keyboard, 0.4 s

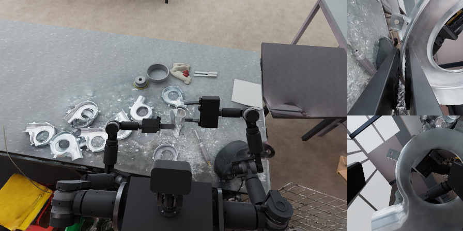R 86 885 560, -99 9 7, 4 84 -54, 86. L 13 987 528, 99 13 6, 14 -96 -26, 4. Camera 1216, 2 86 52, 100 -2 0

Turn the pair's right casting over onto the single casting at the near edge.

R> a12 r4 s1 x33 L> d11 w4 x4
